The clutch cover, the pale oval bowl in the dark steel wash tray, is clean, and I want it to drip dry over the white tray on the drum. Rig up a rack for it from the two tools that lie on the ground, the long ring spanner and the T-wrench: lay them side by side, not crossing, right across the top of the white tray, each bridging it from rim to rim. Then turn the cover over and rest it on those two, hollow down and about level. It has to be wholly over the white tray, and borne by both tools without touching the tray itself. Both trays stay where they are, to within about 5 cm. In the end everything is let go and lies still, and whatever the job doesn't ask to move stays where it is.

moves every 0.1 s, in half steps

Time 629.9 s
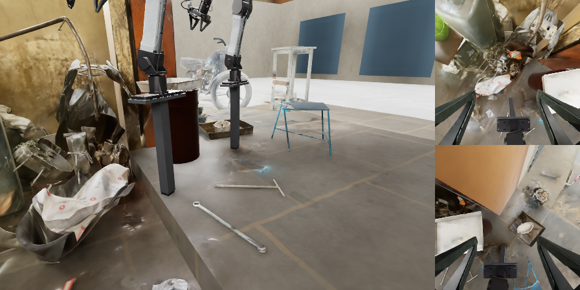C519 R472458642459588524549499587098 L385458488459588523549500587098

L504508494502496499500
L506514486501494497500
L515528471505484496500
L519534457507478496500
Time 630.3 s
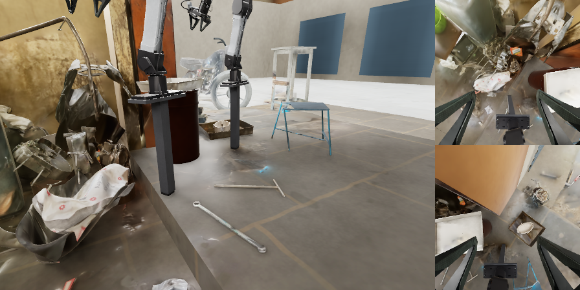C519 R472458642459588524549499587098 L386463484462590520545499589098

L526540449510472497500
L526544449512470497500
L525542455512472497500
L523544456513470496500
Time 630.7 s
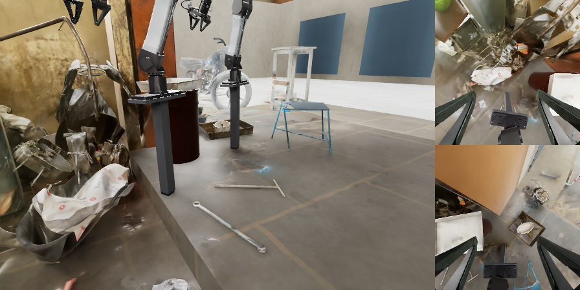C519 R472458642459588524549499587098 L391472475463591516529495596098

L522548454513470496500
L522550454513470496500
L523550456513470496500
L523550456513470498500
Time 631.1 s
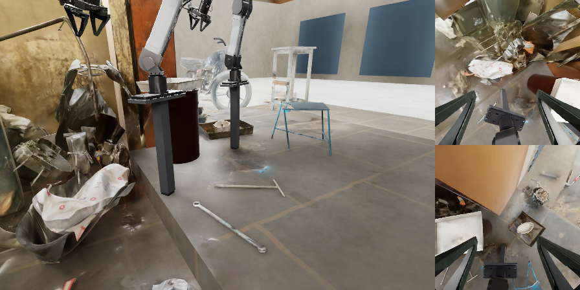C519 R472458642459588524549499587098 L395482465465593513510490599098

L521548456513472498500
L523548456513472498500
L523550456511472499500
L523550456511474499500
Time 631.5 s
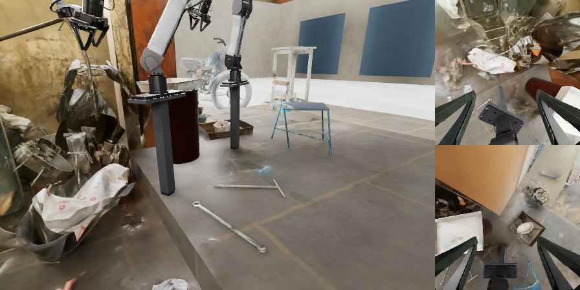C519 R472458642459588524549499587098 L399491457467594511492485599098

L523548456509476500471
L523550456508476498471
L525550455508476498486
L527550456506476499476
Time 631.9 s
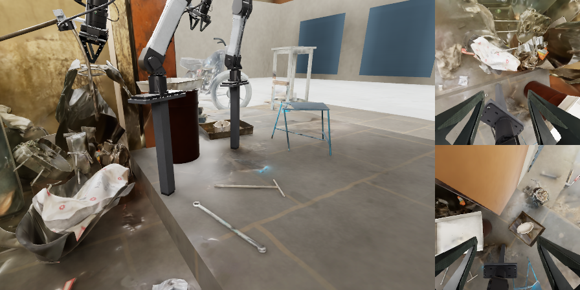C519 R472458642459588524549499587098 L405502447470595509471482594064

L529552455506476499476
L530554456508476498489
L517536472507486501500
L520536472505486502500
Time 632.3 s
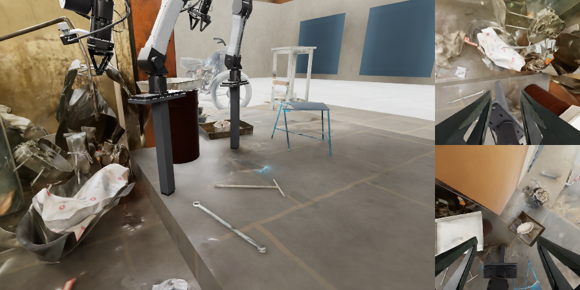C519 R472458642459588524549499587098 L411510440472596508456480588047

L524542466505482502500
L534554459506478499500
L523538473504486500500
L525536474504486500500
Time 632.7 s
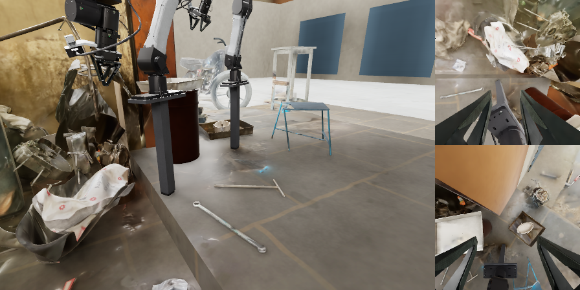C519 R472458642459588524549499587098 L417518434473596507444479580047

L531542467504482500500
L541554460505476497500
L528540475504484498500
L531540476504484498500
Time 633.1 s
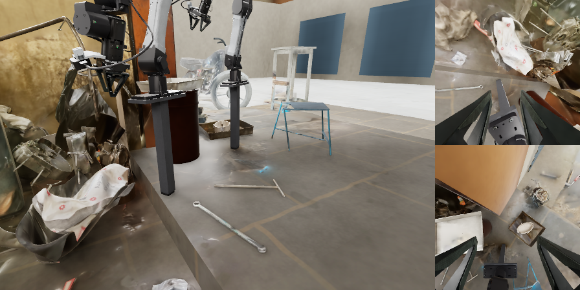C519 R472458642459588524549499587098 L422526428474596506434478572047

L539546470501480497500
L550556465505476496500
L538540477505484496500
L540540478502484495500
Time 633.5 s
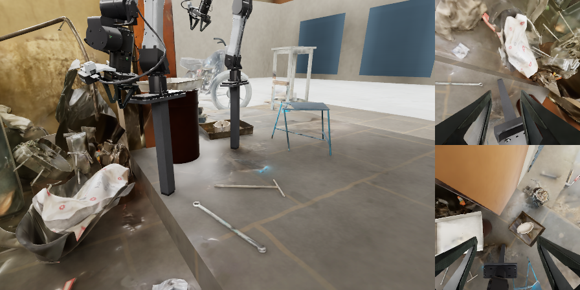C519 R472458642459588524549499587098 L429534423476597505424478561047

L545546474500480496500
L556558473504474494500
L541544484505482496500
L542542486504482494500
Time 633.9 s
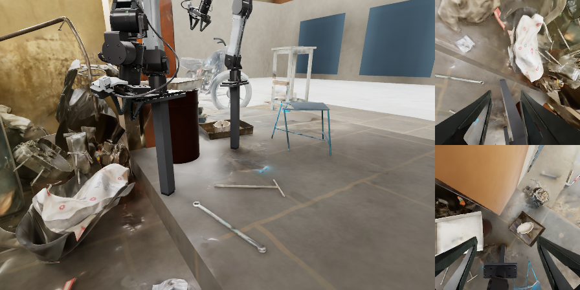C519 R472458642459588524549499587098 L437542419478597504416479550047

L548546479502478495500
L558558478504474494500
L544542490505482496500
L543542492505482496500
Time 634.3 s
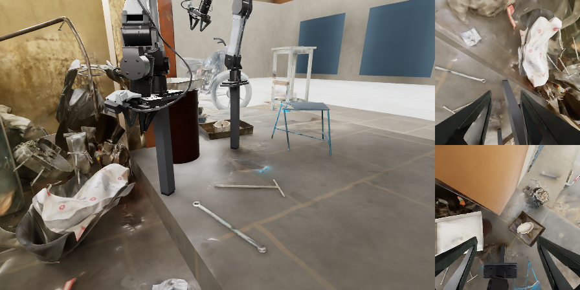C519 R472458642459588524549499587098 L445550415480598503409481537047

L549548487502478495500
L560558486504472494500
L543542492504480494500
L542540491502480495500
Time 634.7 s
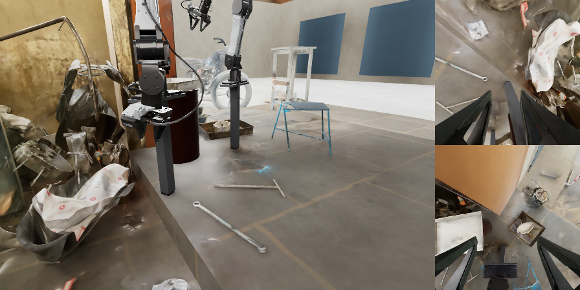C519 R472458642459588524549499587098 L452558414483598503405482525047

L550546480499476494500
L562556481501468493500
L547538482500476496500
L550536475499476494500
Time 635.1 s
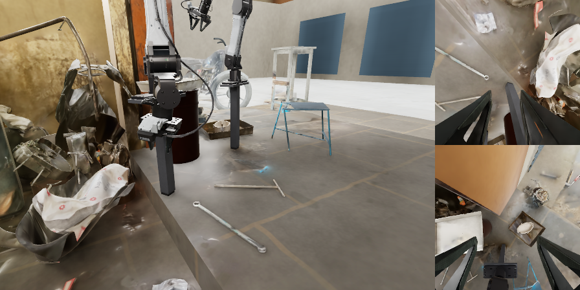C519 R472458642459588524549499587098 L460567415484599504402484512047

L558544472496474493500
L568558471498468492500
L548540481499476494500
L549540483499476494500
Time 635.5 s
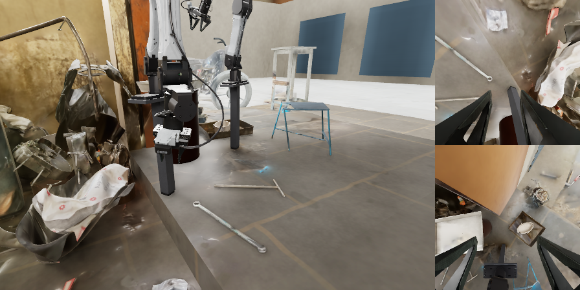C519 R472458642459588524549499587098 L467575414486599503401486498047

L557546479498472492500
L568560480498466492500
L550540484499474494500
L549540487499474494500
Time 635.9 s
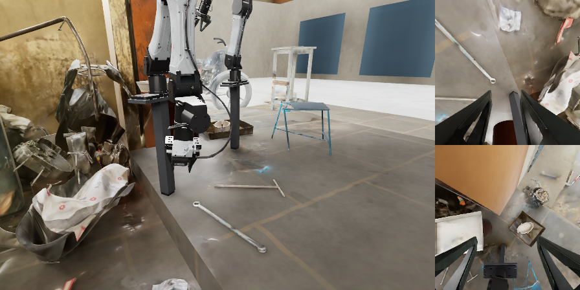C519 R472458642459588524549499587098 L475583413488599502402489484047

L558548483498472492500
L569562486500466491500
L551542491501474493500
L553542490498474492500
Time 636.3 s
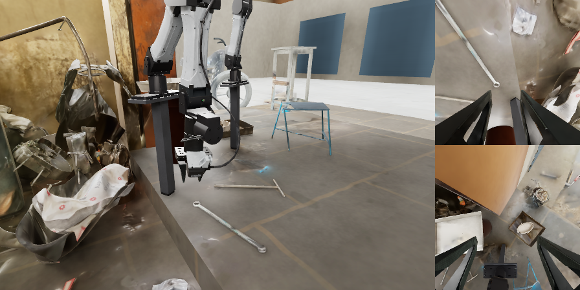C519 R472458642459588524549499587098 L482591413491600502405492471047

L562548485497472490500
L572562487500466491500
L552544492501474493500
L556542491498474492500
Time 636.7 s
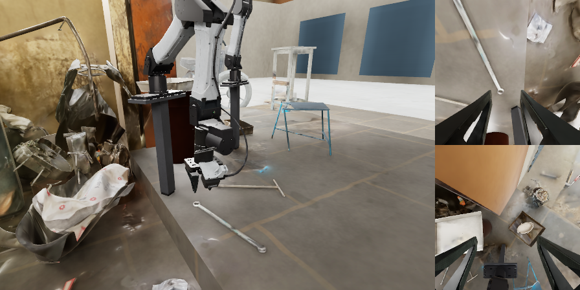C519 R472458642459588524549499587098 L490599413493600502410495458047

L561546488498472492500
L567552487498470492500
L554542492501476493500
L544534494501480493500
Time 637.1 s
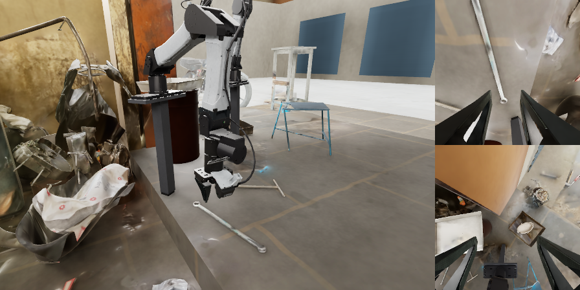C519 R472458642459588524549499587098 L498606411496600501415497447047

L539530494499482494500
L536528496500482496500
L532524498501484497500
L529520495500486496500
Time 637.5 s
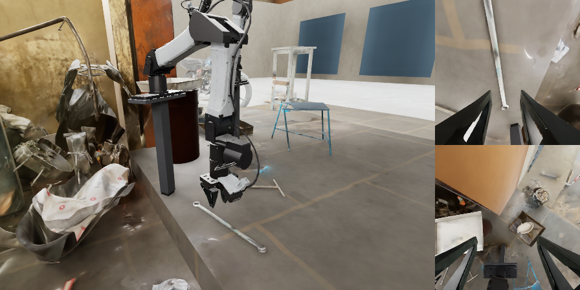C519 R472458642459588524549499587098 L502610411498600500419498441047

L525516497500488496500
L521516498501490497500
L523516498501490497500
L523516498501490497500
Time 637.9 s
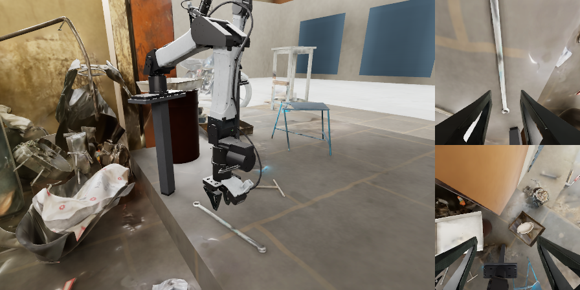C519 R472458642459588524549499587098 L505612410499600500421499438047

L521514498501490497500
L515512499501492497500
L513508500501494497500
L511506499
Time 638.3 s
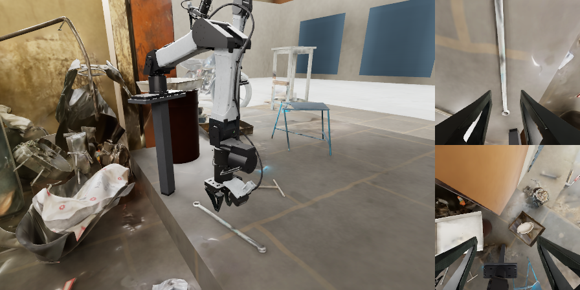C519 R472458642459588524549499587098 L506613411499600501423500437047

L511506499
L511506499
L510506497
L508504498
L504502500
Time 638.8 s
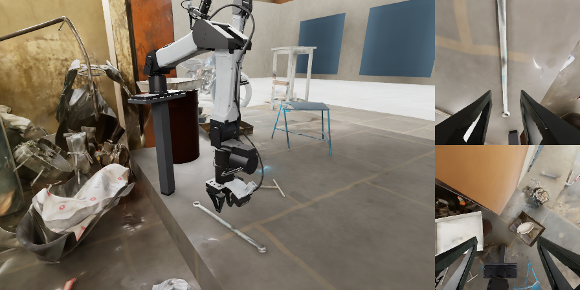C519 R472458642459588524549499587098 L507614410500600501423500436047

hold
hold
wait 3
L502512499
L502524499
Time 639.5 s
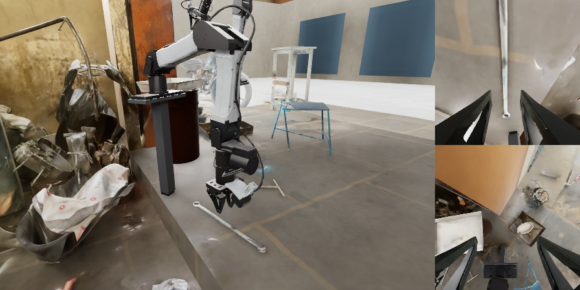C519 R472458642459588524549499587098 L507615410500600501424501435047

L498542501
L497550504
L496546502
L501538497499500498495
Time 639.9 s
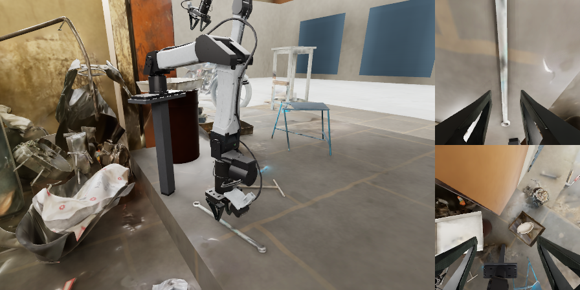C519 R472458642459588524549499587098 L505623412498600503424500435046

L505530493496500497495
L507524492
L505520493
L505514496
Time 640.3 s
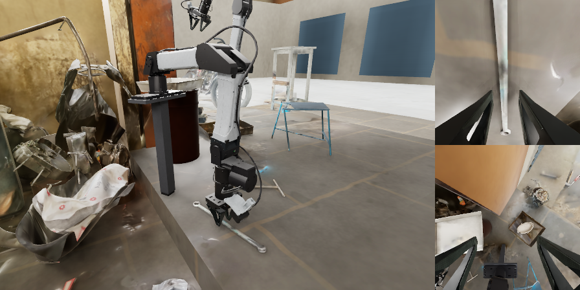C519 R472458642459588524549499587098 L506627412499600502424500435042

L505514496
L505514493
L505512493
L504510494
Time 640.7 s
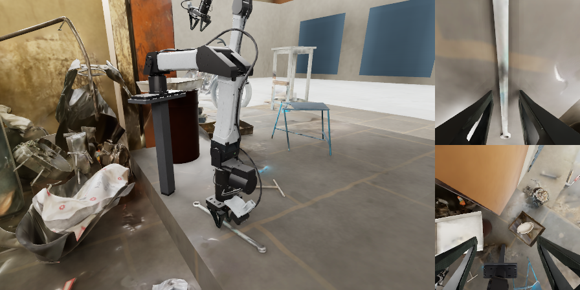C519 R472458642459588524549499587098 L506629412499600502424501435042

L504514494
L504514494
L502512495
L502512495
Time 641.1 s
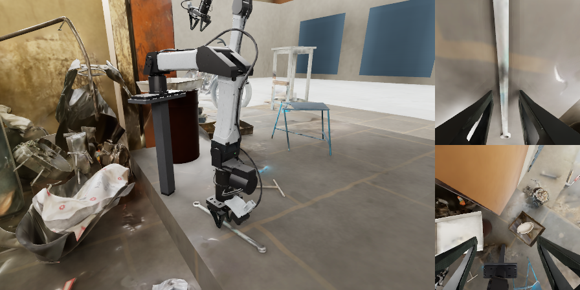C519 R472458642459588524549499587098 L506629412499600503424501435042

L502512495
L502512495
L502514495
L502512495
L502512495
L502506495
L502500495
L502500495497502499460
L503500496497502499460
L501500497499502498483
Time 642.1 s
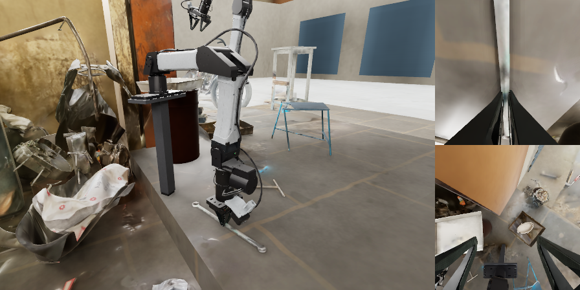C519 R472458642459588524549499587098 L506629411499600502424501435011

L501500497497502499490
L501500497497502499489
L501500497497502499489
L501496497
L499490498
L499478498
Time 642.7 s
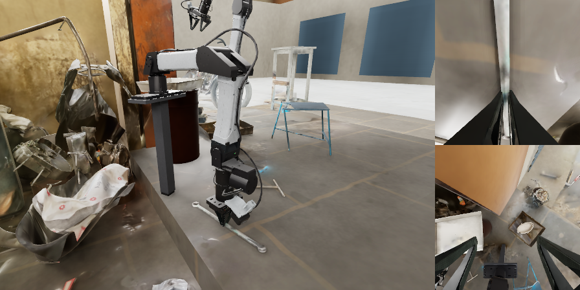C519 R472458642459588524549499587098 L506629412499600502424501435012

L499466498
L490446494500504500490
L488426484499508498490
L474412470496514495490
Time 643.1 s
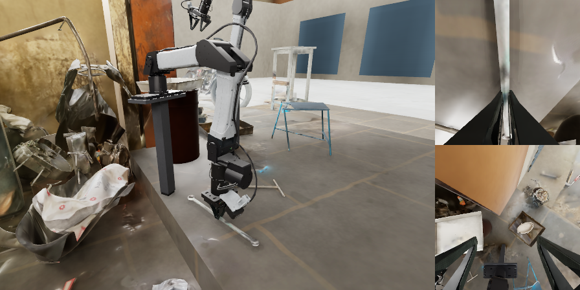C519 R472458642459588524549499587098 L501624415496600505423500436012

L458408460495518494490
L442418459495522494490
L436428464496520495490
L436434469497518495490
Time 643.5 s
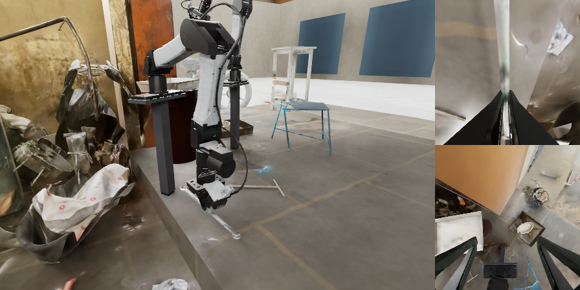C519 R472458642459588524549499587098 L490613412498600504416501446012

L463450474497510495490
L463448469496512495490
L456444468496514495490
L441436466496518495490
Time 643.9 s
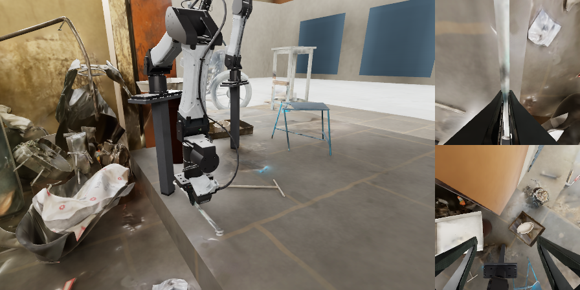C519 R472458642459588524549499587098 L482608410499600505411501454012

L456448468496512495490
L441440466496516495490
L420428468496522495490
L396414464496530495490
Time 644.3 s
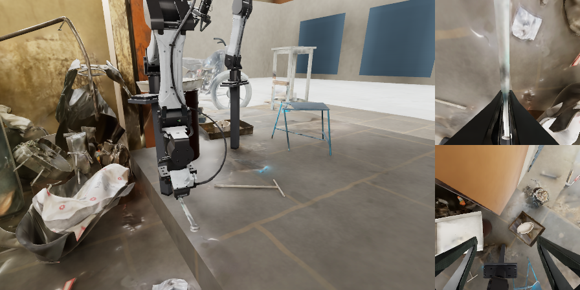C519 R472458642459588524549499587098 L470600406501600505406502466012

L388410466496532495490
L388410476498530496490
L390410485498528496490
L393410494496530495490
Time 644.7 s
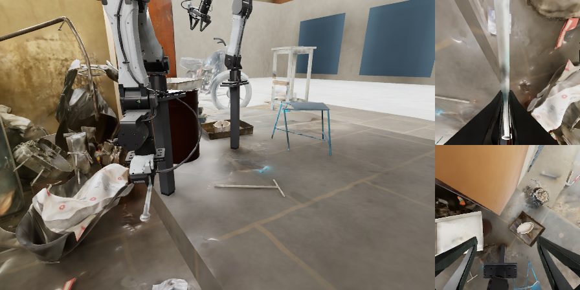C519 R472458642459588524549499587098 L450587404503600506401503488012

L393410499496530495490
L396408515496532497490
L398410523496534497490
L403408538496534497490
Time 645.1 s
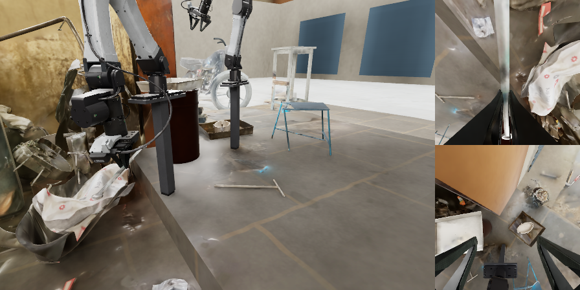C519 R472458642459588524549499587098 L432574407506600506401505510012

L406410548496536497490
L416410561497536499490
L422412569496536500490
L432414580496536500490
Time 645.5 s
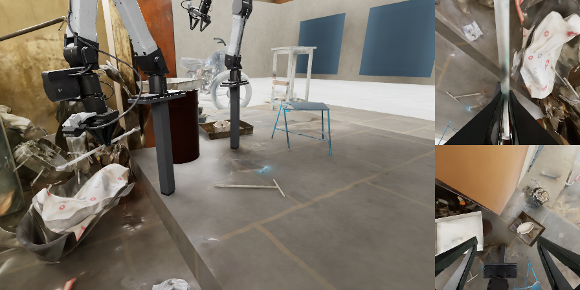C519 R472458642459588524549499587098 L418560418508600505406506534012

L439416590498536501490
L452418599498536501490
L459420602499536503490
L471432596499530503490
